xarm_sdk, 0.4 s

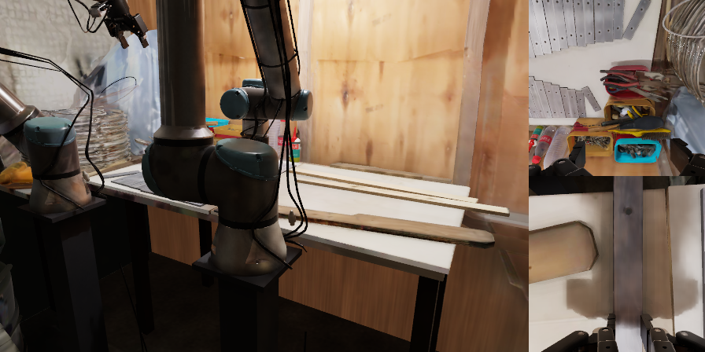R 336 -120 21, -1 0 -100, 8 100 0, 29. L 374 366 438, 49 -1 -87, -1 100 -1, 88. Camera -571 -664 385, 83 47 -29, 49 -87 0
right.set_servo_cartesian([335.8, -120.1, 21.1, 179.9, -0.5, 175.2])
right.set_gripper_position(280)
left.set_servo_cartesian([374.2, 365.6, 438.3, -179.2, 29.6, -179.0])
left.set_gripper_position(850)

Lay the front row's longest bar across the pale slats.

right.set_servo_cartesian([337.2, -119.5, 43.6, 179.8, -0.4, 175.2])
right.set_gripper_position(1)
